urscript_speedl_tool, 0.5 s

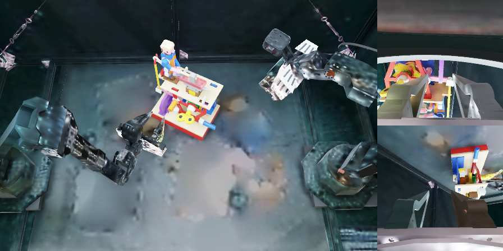R 210 730 508, -48 78 40, -61 2 -79, 37. L -90 897 481, 47 0 88, -88 4 47, 40. Camera 961, 1 89 45, 100 -1 0

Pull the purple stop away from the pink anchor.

speedl(in_tool([0.000, 0.000, 0.000, 0.00, 0.00, 0.00]), a=5) # right
rq_move(84) # right
speedl(in_tool([0.000, 0.000, 0.000, 0.00, 0.00, 0.00]), a=5) # left
rq_move(70) # left
